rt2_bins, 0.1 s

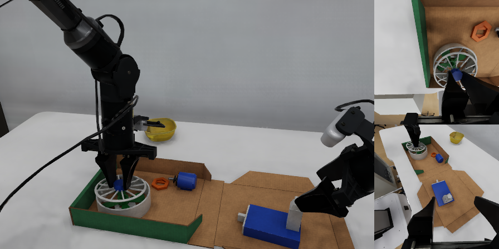R 265 -198 119, 33 62 -71, 88 -47 0, 89. L 281 155 65, -13 1 -99, 0 -100 -1, 25. Camera -167 -73 435, 88 18 -45, 20 -98 0

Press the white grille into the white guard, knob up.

0 128 128 128 128 128 128 26 128 128 126 128 128 128 255
